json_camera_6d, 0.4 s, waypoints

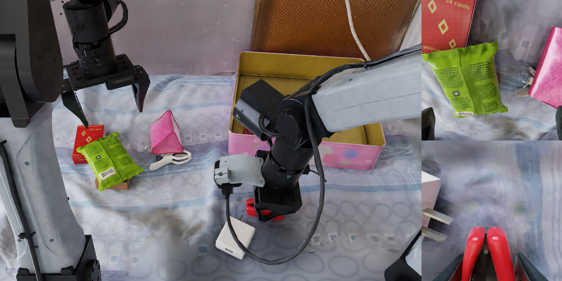R 92 115 619, -16 66 73, 3 -74 67, 38. L -177 -51 634, 5 78 63, 90 -30 31, 95. Camera 548, 0 -67 -74
{"right": {"position": [0.092, 0.115, 0.619], "rotation": [-0.986, -0.134, -0.099, 0.033, -0.741, 0.671], "gripper": 0.038}, "left": {"position": [-0.177, -0.051, 0.634], "rotation": [-0.428, -0.554, 0.714, 0.902, -0.303, 0.306], "gripper": 0.095}}

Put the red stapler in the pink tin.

{"right": {"position": [0.092, 0.115, 0.618], "rotation": [-0.986, -0.133, -0.100, 0.031, -0.740, 0.672], "gripper": 0.034}, "left": {"position": [-0.210, -0.038, 0.631], "rotation": [-0.540, -0.477, 0.694, 0.836, -0.398, 0.377], "gripper": 0.098}}
